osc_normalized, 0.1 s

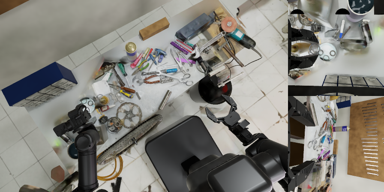R 268 -241 155, 95 13 -28, 15 -99 3, 108. L 563 420 148, 22 -1 -98, 98 0 22, 40. Camera 397 134 1110, 8 -5 -100, -49 -87 0

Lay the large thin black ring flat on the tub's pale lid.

[0.000, 0.000, 0.000, 0.000, 0.000, 0.000, -1.00, 0.012, 0.019, -0.080, 0.000, 0.052, 0.001, 0.34]
